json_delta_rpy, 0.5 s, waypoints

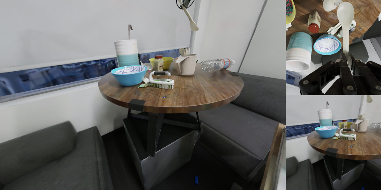R 492 65 296, 9 54 -84, -95 30 9, 11. Camera 184 489 168, 74 -47 -47, -57 -82 -7

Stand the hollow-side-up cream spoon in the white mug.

{"arm": {"position": {"x": -4.2, "y": -33.1, "z": -23.9}, "rotation": {"roll": 11.0, "pitch": -8.8, "yaw": 11.1}, "grip": 0.00}}
